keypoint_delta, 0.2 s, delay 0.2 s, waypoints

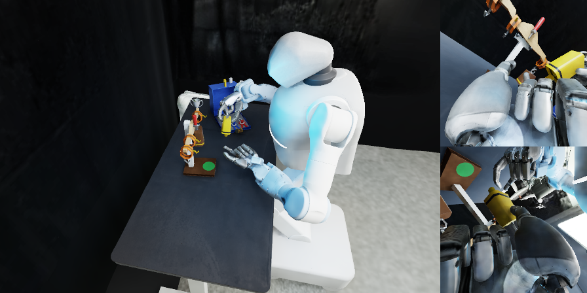R 37 741 1002, -11 61 -79, 99 10 -7, 36, tips -55 -71 199, -53 -116 200, -27 -76 98, -7 -80 92, 11 -87 83. L 30 827 883, -86 -50 8, 6 7 100, 33, tips -49 75 197, -48 117 197, -22 76 100, -3 78 94, 16 85 83. Camera 973, 0 67 74, 100 0 0

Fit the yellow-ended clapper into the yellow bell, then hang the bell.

R500501500535502498465495503t500500500i500500500 L507511490505482483515486474t500501500i500499500l500500500
